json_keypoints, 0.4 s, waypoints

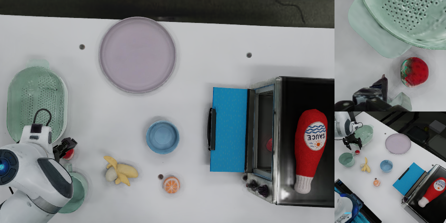R 399 328 66, -1 0 -100, 68 -73 0, 79. Camera 497 30 1063, 5 -4 -100, 2 -100 4
{"arm": {"points": [399.6, 327.9, 186.4, 364.7, 363.9, 66.6, 432.5, 291.7, 66.1]}}

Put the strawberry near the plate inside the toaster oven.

{"arm": {"points": [400.4, 327.6, 144.5, 366.0, 363.3, 24.7, 433.4, 291.5, 24.4]}}
